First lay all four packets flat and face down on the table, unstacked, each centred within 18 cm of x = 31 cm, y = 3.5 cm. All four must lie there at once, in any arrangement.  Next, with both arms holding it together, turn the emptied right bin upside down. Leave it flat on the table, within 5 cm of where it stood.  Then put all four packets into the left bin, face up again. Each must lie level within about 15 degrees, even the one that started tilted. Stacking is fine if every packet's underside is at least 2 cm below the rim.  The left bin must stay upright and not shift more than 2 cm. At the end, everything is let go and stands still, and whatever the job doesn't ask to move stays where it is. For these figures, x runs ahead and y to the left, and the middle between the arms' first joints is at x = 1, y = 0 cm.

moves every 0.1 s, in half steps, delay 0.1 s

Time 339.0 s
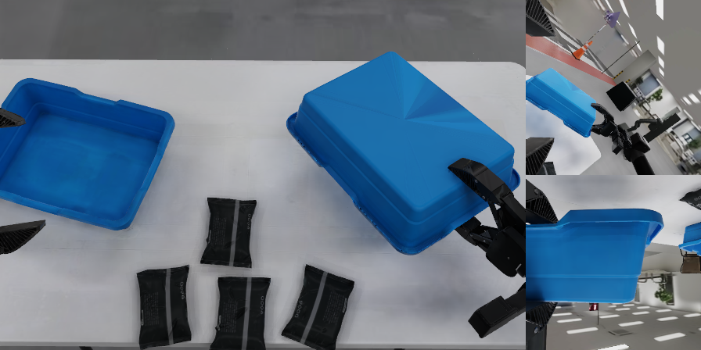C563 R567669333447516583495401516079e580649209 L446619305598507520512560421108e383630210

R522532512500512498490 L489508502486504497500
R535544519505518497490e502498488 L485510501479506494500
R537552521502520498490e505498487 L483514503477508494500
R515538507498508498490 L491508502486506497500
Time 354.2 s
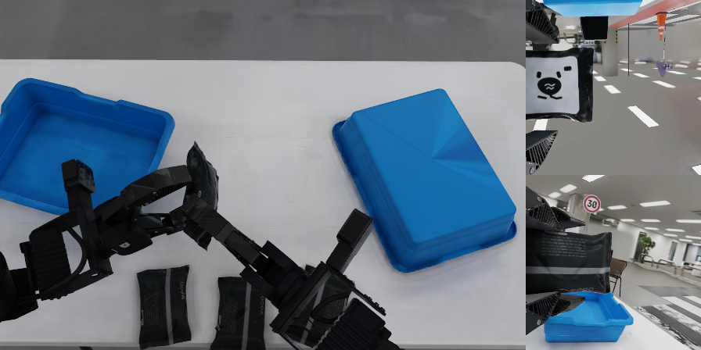C563 R476654312425510565522597510068e584647207 L484651320588474539476403490091e397641226

L500502500500500500460
L500498500500500500460
R497504495 L500498498500500500460
R497504495 L500498498500500500460
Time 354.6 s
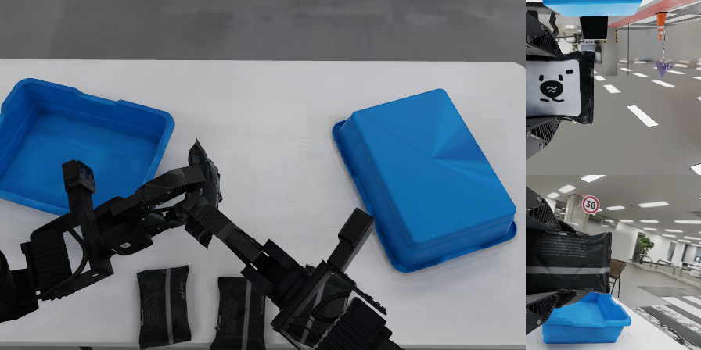C563 R477654312425509566522597511068e584647207 L484652320588474539476403490066e397641226

R497502495 L500498498500500500460
R498502498
R498504498
R498504498
R498502498
R498502498
R498504498
R498504498
R498502498
R498502498
R498504498
R498504498
R498502498
R498502498
R498504498500498502523
R498504498500498502523
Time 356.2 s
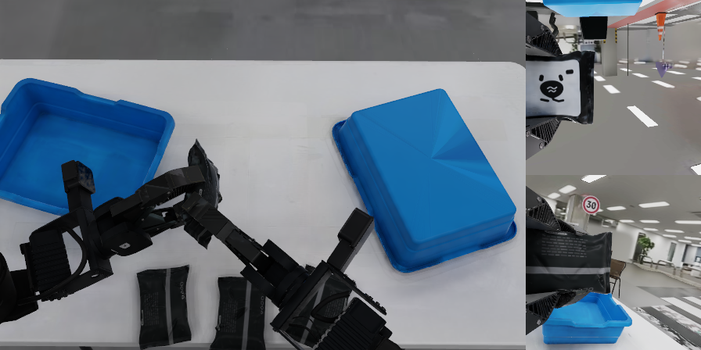C563 R477654312425509566521597511069e584647207 L484652320588474539476403490066e397641226

R498502498500500500519
R504500503500502500508 L497502504
R505496505 L497502504
R503496505
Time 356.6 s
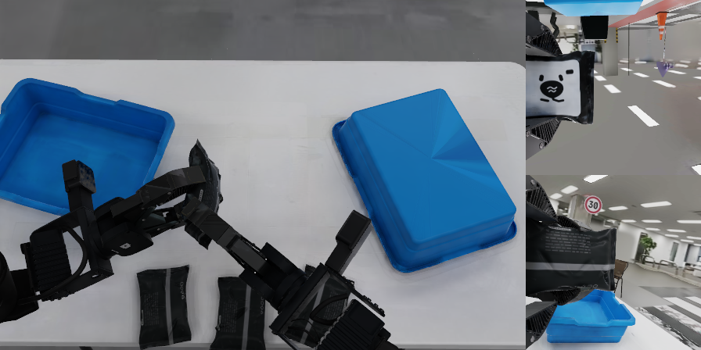C563 R476655311424510565521597510089e584647206 L485651320588474539476403490066e397641226

R503496505
R503498505
R527498499501502496500 L472510507501500504490
R551500491500504492500 L445520512502500511490
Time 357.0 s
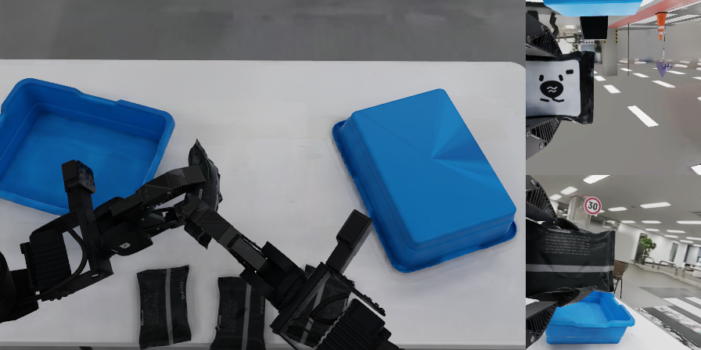C563 R478654311425510565522597511089e585647206 L483652320588474539476403490066e396640227

R540502491499502494500 L453518511502500511490
R525518484498504487500 L458516518503500519490
R525532476498508477500 L452524526504502531490
R528538469497510473500 L438526535505502540490
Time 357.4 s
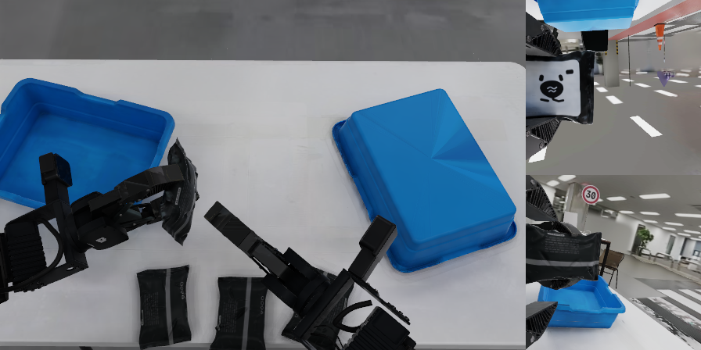C563 R486657309430518569533594509089e590644202 L473657324592487538490401488066e392636230

R527538466497510475500 L440522537505502540490
R525538466497510475500 L440524535505500538490
R525538466495508475500 L443526534505500538490
R524536468495508475500 L443528532505502540490
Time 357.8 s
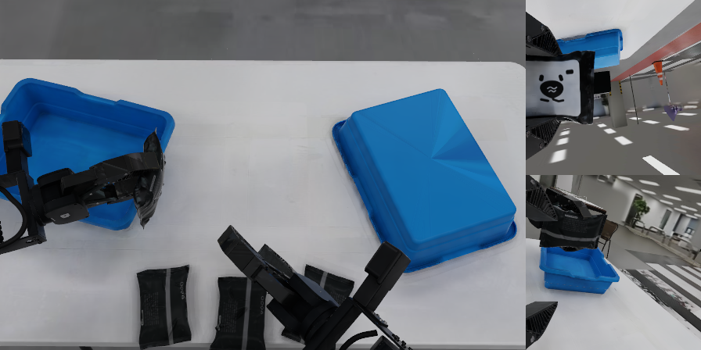C563 R492665304440532573551586504089e592642196 L462662331592511537518403485066e386628235

R524536470495508475500 L441524533505502538490
R522536470494508477500 L441522533505502538490
R524536470494508477500 L441524533505502538490
R524536470493508474500 L441524533505500538490
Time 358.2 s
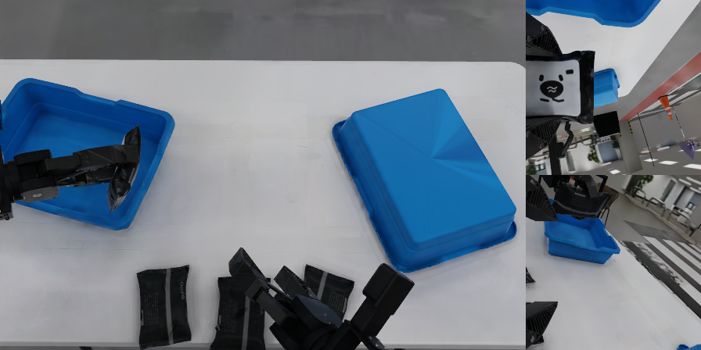C563 R498673299453545576566575497089e592641193 L450668337587534537543412481066e384622241

R522534470493506474500 L441524533503500539490
R520532471492506476500 L441524531503502537490
R521534474492506476500e485504483 L440522535505502538490
R519532473492506476500 L439524533505500538490
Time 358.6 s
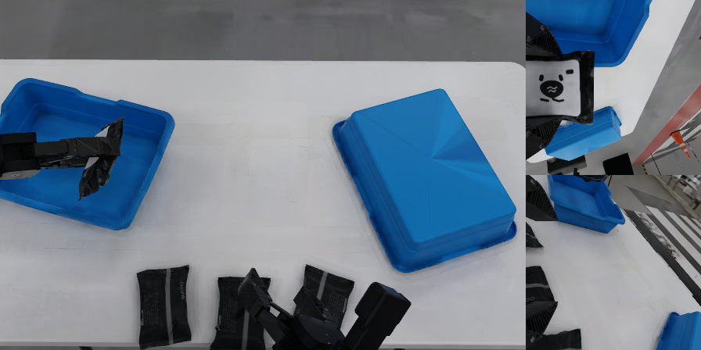C563 R504680294467557575579560490089e591641190 L438674344574556537565427478066e383617246

R523532476490508476500 L441522533505500538490
R521530476490506476500 L439524531503502537490
R521528477490504476500 L443522534503502537490
R521528477490506476500 L447522535505502538490
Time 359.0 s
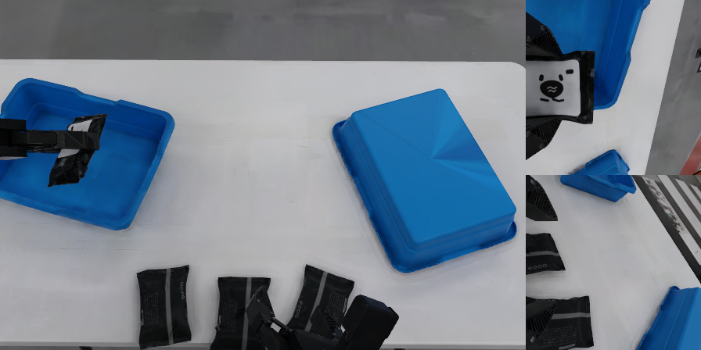C563 R510687289482567572588543482089e588642189 L426679351557573539582448476066e384613252

R520528479490506478500 L447522533505502538490
R519532477488506477500 L445524530503502537490
R522530482486506475500 L445524532503502535490
R516528483488504477500 L450522529504500533490
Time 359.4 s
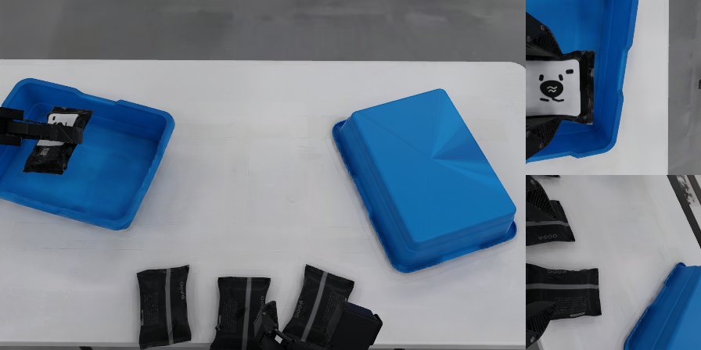C563 R515693284499575566594524474089e584644189 L414684358536584540592473473066e386611257

R513522486491504482500 L457518524503500529490
R511520486492502486500e470510486 L466514520502502523490
R503510493495502493500e473506481 L479508512502500513490
R507510493495504493500 L484508509502500511490
